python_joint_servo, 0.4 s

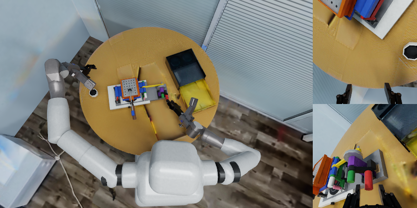R joints 17 49 -62 -118 87 -15 -30, 429 -49 77, 80 48 -36, 10 -70 -71, 37. L joints -97 53 100 -42 2 -56 -58, 587 440 206, 36 -27 -89, -62 65 -44, 65. Camera 38 52 1227, 31 -1 -95, -2 -100 0
right.servo_j([0.292, 0.857, -1.079, -2.053, 1.515, -0.266, -0.518])
right.gripper.move(0.037)
left.servo_j([-1.700, 0.917, 1.740, -0.740, 0.027, -0.981, -1.006])
left.gripper.move(0.065)

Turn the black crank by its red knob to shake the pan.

right.servo_j([0.314, 0.804, -1.093, -1.990, 1.496, -0.253, -0.506])
right.gripper.move(0.031)
